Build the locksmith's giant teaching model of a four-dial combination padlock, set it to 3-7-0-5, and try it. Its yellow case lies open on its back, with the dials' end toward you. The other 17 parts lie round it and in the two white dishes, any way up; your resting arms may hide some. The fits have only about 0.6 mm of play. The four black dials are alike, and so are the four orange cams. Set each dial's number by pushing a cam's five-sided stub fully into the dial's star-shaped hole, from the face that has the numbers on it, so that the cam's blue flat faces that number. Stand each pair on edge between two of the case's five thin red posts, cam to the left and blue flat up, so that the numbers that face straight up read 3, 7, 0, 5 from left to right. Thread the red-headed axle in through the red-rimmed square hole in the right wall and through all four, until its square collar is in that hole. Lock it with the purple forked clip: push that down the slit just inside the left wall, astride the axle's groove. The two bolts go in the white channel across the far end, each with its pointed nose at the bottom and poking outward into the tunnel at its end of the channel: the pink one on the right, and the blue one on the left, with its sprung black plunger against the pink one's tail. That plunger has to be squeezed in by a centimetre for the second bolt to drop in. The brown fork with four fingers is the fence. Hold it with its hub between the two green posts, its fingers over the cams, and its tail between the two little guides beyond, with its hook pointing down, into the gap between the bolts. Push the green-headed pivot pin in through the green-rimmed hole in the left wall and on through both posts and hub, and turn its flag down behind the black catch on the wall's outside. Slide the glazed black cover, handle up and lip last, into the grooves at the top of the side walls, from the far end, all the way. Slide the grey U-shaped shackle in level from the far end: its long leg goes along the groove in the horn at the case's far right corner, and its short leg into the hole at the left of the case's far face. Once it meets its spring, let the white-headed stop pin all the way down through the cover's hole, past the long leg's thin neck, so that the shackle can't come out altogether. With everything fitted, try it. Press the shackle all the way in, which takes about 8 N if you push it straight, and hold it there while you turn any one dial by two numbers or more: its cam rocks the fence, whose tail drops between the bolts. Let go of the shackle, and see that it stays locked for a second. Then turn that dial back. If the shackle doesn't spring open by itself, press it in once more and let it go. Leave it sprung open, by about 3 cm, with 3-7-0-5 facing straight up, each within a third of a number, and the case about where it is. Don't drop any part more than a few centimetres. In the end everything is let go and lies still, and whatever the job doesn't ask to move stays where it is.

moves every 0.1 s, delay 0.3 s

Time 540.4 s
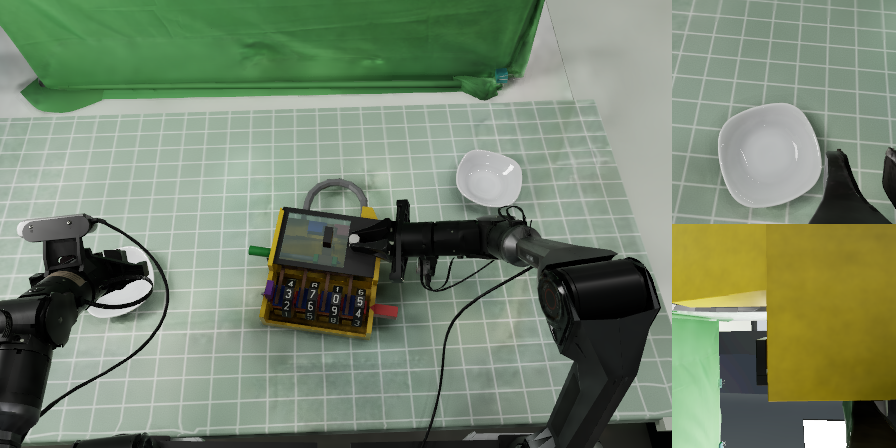C564 R506696338408539507493500400016 L416670319492577563599503510026

R500503499
R500503499
R500503500
R500502500
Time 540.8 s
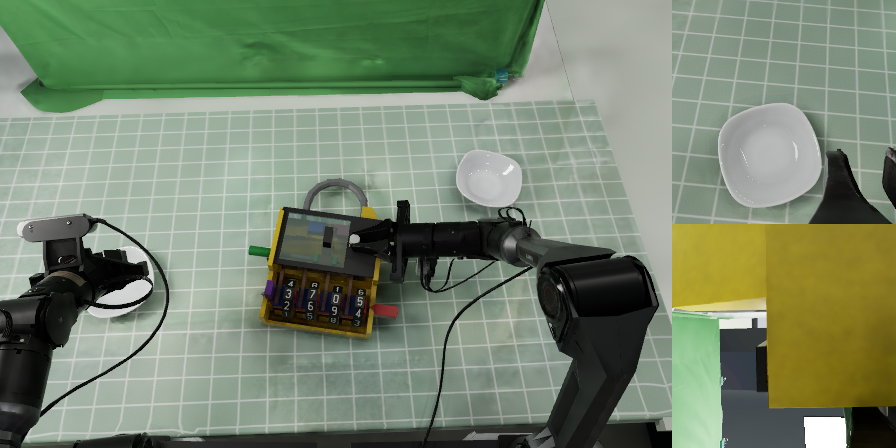C564 R506697338407537507493500400016 L416670319492577563599503510026

R500502500
R500502500
R500502500
R500501500
R500500500
R500500500500500500515
R500500500500500500515
R500500500500500500513
R501498501
R501498501
R501498501
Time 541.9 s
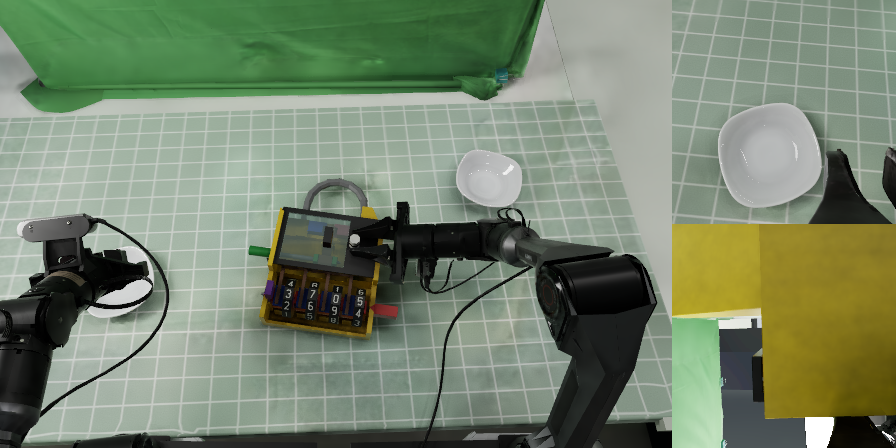C564 R506697337407537506493498400030 L416670319492577563599503510026

R500498501
R508495500
R515493499
R515493499
R516492498500500499500
R514490497
R513489496501499499500
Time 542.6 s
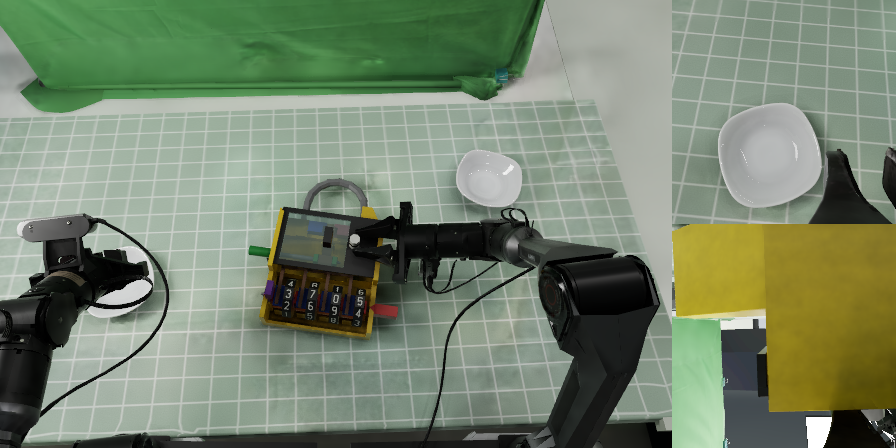C564 R509697337408538507492498400031 L416670319492577563599503510026

R511489497
R510489497502499500500
R510489497
R509489497501500500500
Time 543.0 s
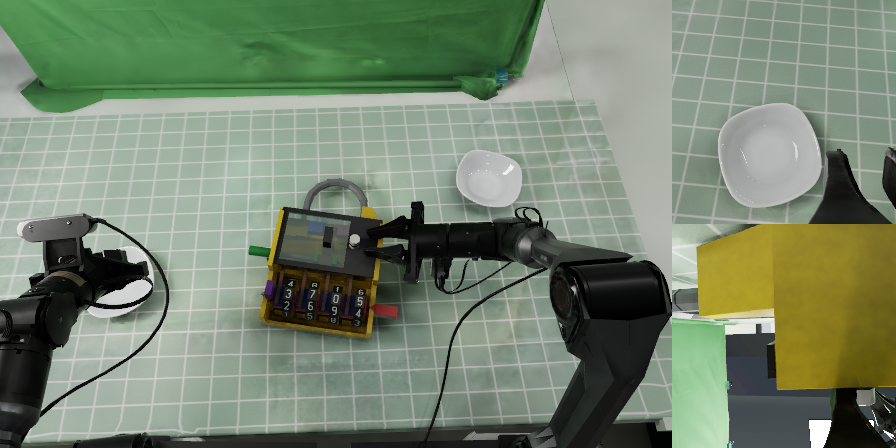C564 R513697337408540507491498400031 L416670319492577563599503510026

R508489496
R506490497
R504491498
R502492498
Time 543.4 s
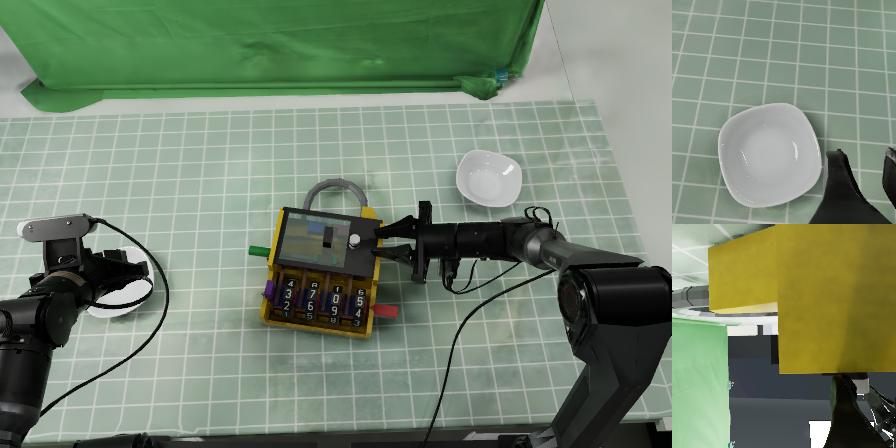C564 R516695337409541508490498401031 L416670319492577563599503510026

R501492498
R501492498
R501492498
R500493498
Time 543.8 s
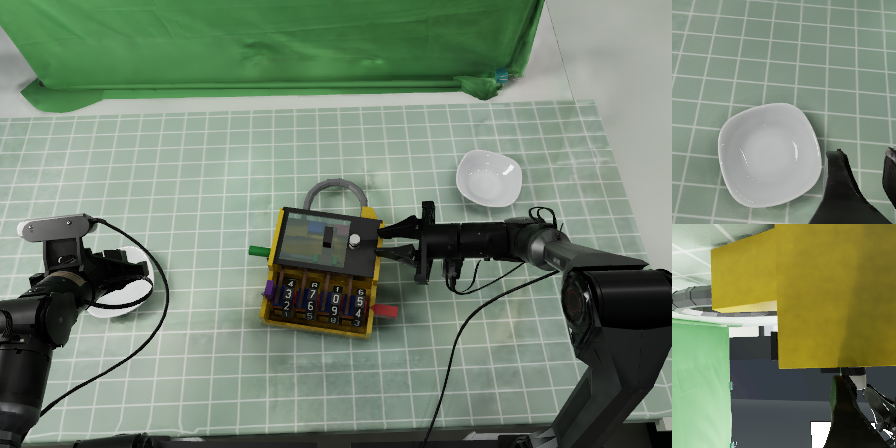C564 R517695337409541508490498401031 L416670319492577563599503510026

R500496499
R500498500
hold
hold
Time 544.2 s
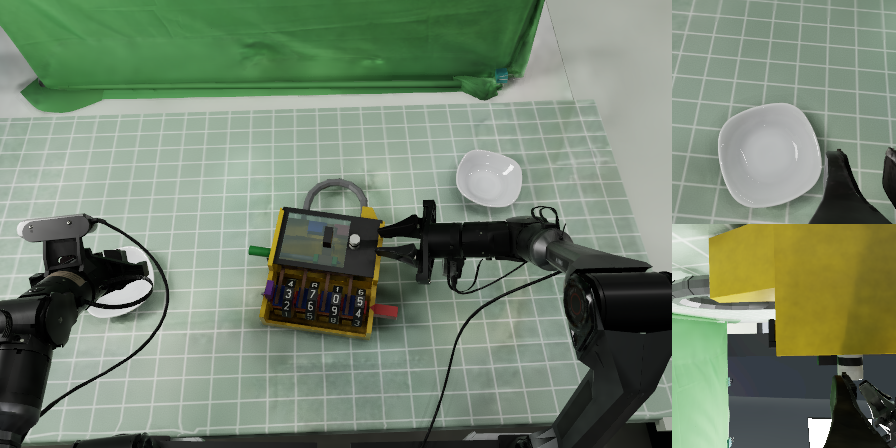C564 R517693336409540508491499400031 L416670319492577563599503510026

R498496498503497496469 L508498512498501496473
R496493495506494493470 L516496525497503493473
R496494496505495493483 L516495523497502493487
R495495497507495491500 L520497526496503491500
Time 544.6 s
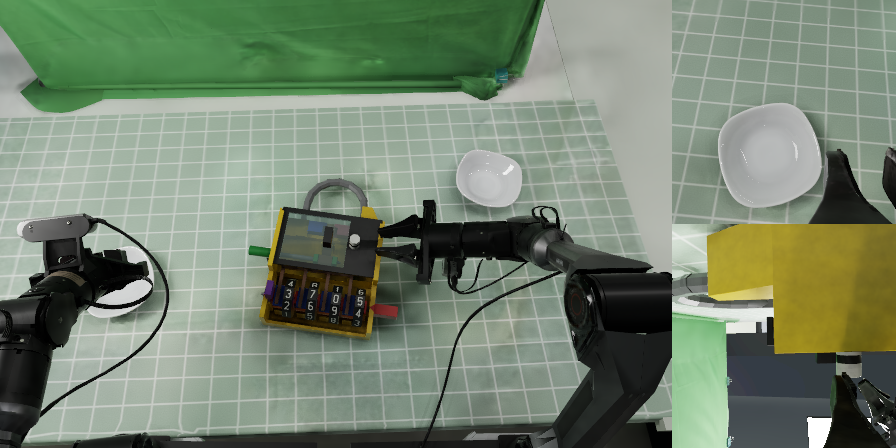C564 R517693336409540507492499400017 L416670320492577563599502510012

R495495497508494490500 L523498530495503490500
R494494497509493489500 L527496536495503488500
R496496499507495491500 L522497527496503491500
R496496499507495491500 L523500527495503491500
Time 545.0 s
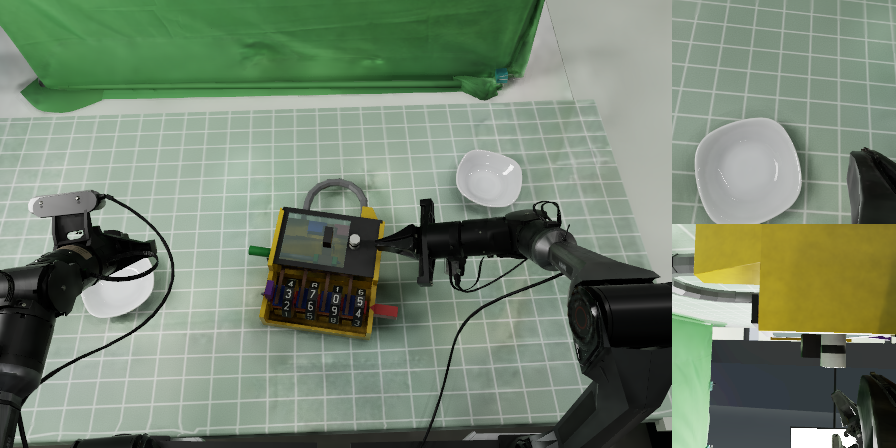C564 R516691333412547504499505400000 L421669329500580560600494508000

R495496499508494490500 L525502529494503490500
R494495498510493489500 L530502534494503489500
R495497500508495491500 L524502526495503491500
R496497500508495491500 L525504525495503491500
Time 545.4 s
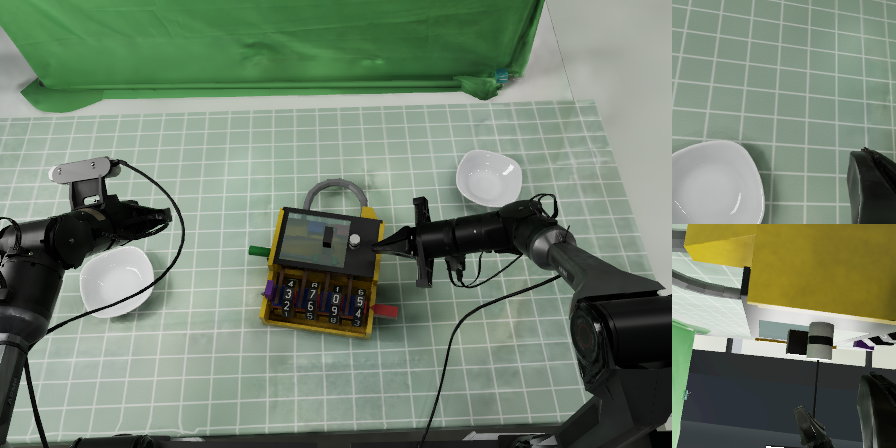C564 R515689331417555501507512401000 L428668339509582556599485506000

R495497499509494490500 L528506527495503490500
R495496499510493489500 L533507531494504489500
R495497500508495491500 L526506524495503492500
R496497501508495491500 L527507523495503492500
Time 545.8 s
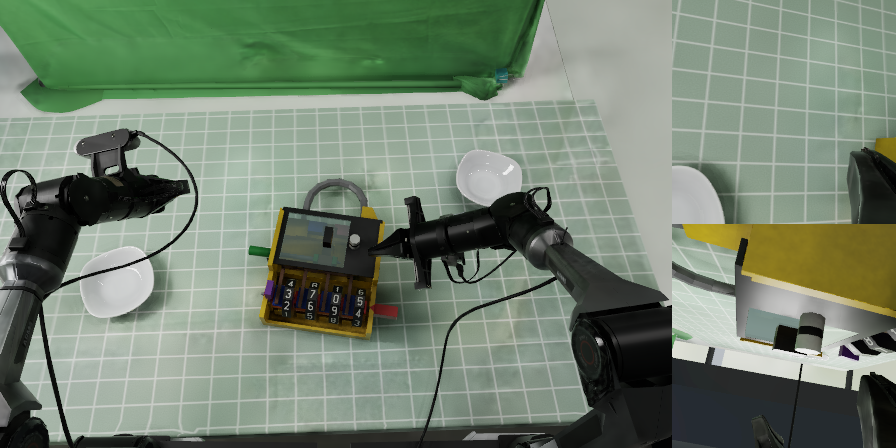C564 R514688329423563499516518403000 L435669348518584552597476505000

R495497500509495490500 L530509524495504491500
R494496500511494489500 L535511528494504489500
R495496501509495492500 L528509521495503491500
R495496502509495492500 L529511519495503491500
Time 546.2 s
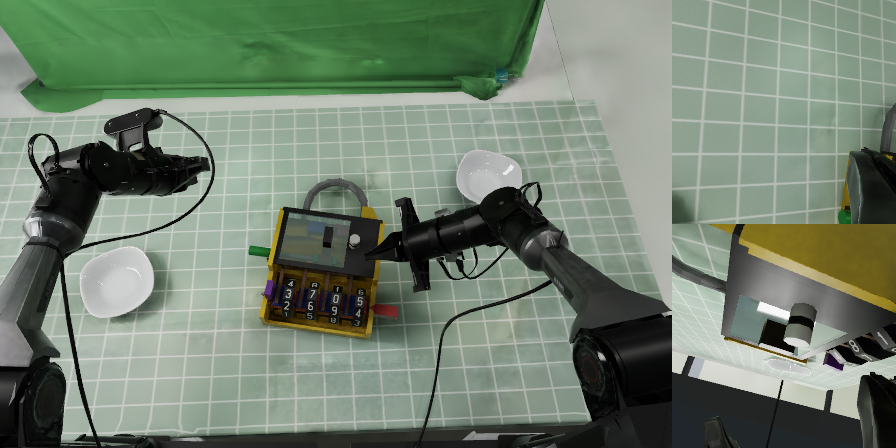C564 R513687327430571497526522406000 L443672357527584547595468503000

R495497501510494491500 L532512520495504491500
R494496501511494490500 L537515524494504490500
R495496502510495492500 L530512517495504492500
R495496503510495492500 L530513516495504491500
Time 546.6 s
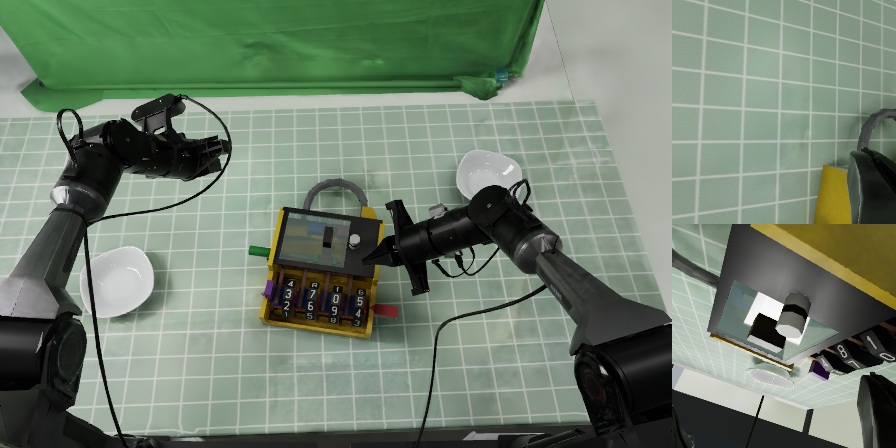C564 R512687326437578498535526410000 L452676364536583542591459503000

R494496502510495491500 L532515516495504491500
R493496501511494490500 L537518519494505490500
R494496503510495493500 L531515513495504492500
R494496503510495493500 L532516511495504492500
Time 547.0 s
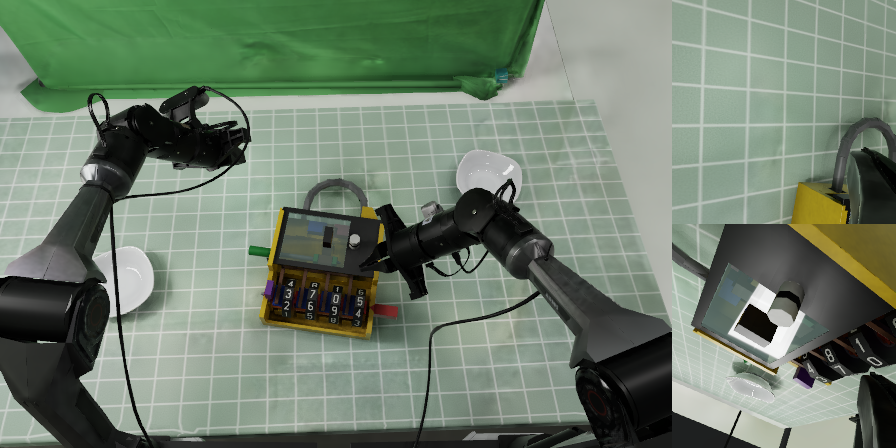C564 R511687324446584498545528415000 L461681371544582537588452503000

R493496503511494492500 L534518511495505491500
R492496502512493491500 L539520513494505490500
R493496503510495493500 L531516509495505492500
R493496503510495494500 L531517506495505492500
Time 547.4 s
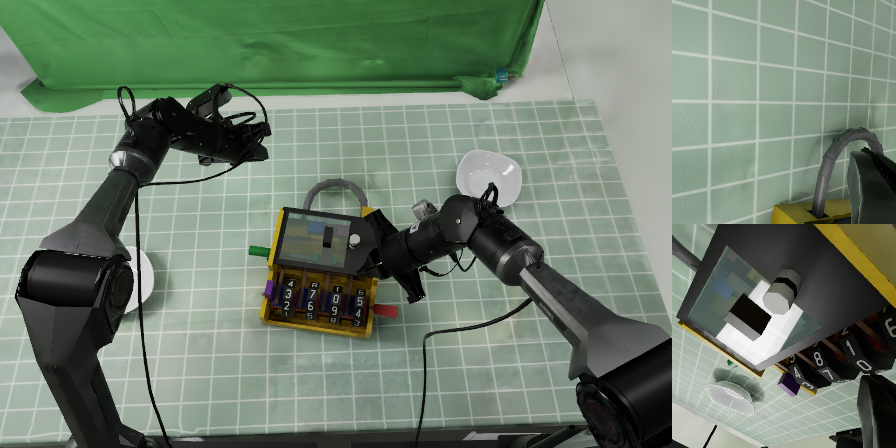C564 R510687322454589501554528421000 L470687376551580531583445503000

R492496502511494493500 L534519506494505491500
R491496502512493492500 L538523507494505490500
R492495503510494494500 L532519503495505492500
R491495503510494494500 L532520500495505491500
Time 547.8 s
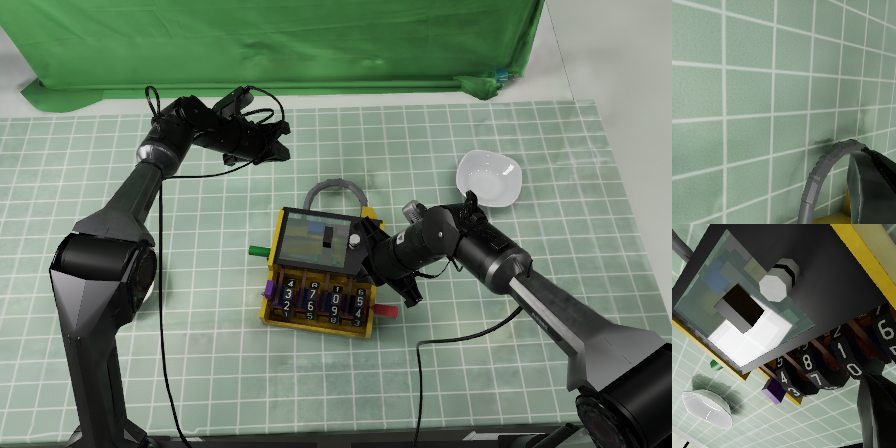C564 R510687320463593504562528427000 L479694380559577526579438503000

R491496502511493493500 L533521500495505490500
R490497501512492491500 L538524501494505489500
R491496503510494494500 L530518499495505492500
R490497501511492492500 L530519496495505492500
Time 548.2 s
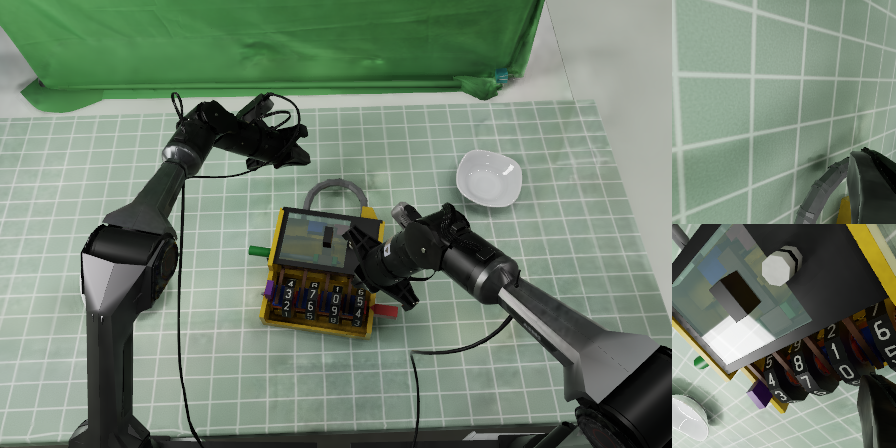C564 R509687319471595508569527433000 L487701382565573520574433505000

R489500498513490489500 L532520496494505491500
R490499499511492492500 L526514496496504493500
R489502498511491490500 L517508495497503495500
R489504497512489488500 L509500495498502497500
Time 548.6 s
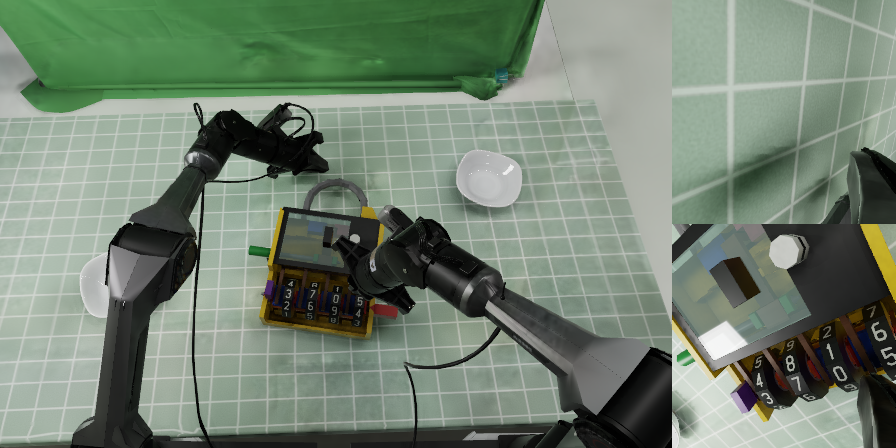C564 R507687317483597516579524444000 L497710383572568514568427506000

R487506494514487485500 L506495497499502498500
R487509493514486484500 L506496497
R487510494514486483500 L505497497
R487511494514486483500 L504499497
